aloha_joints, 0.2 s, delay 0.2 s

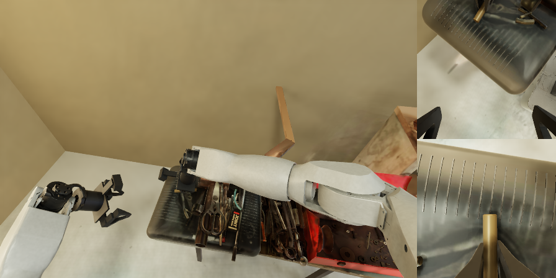R joints -63 -9 96 63 -28 -44 39, 586 168 115, 2 27 -96, 100 -3 1, 14. L joints -10 35 9 -104 -14 27 76, 476 349 209, 30 -54 -79, -87 -49 0, 89. Torso joints -92. Base. Camera 157 61 862, 69 0 -72, 1 -100 0
[-0.179, 0.617, 0.163, -1.819, -0.248, 0.475, 1.321, 0.99, -1.098, -0.152, 1.677, 1.097, -0.496, -0.772, 0.674, 0.15, -0.092, 0.000, 0.000, 0.000]

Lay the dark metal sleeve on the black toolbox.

[-0.179, 0.617, 0.163, -1.819, -0.248, 0.475, 1.321, 0.99, -1.078, -0.152, 1.647, 1.090, -0.463, -0.776, 0.679, 0.37, -0.092, 0.000, 0.000, 0.000]
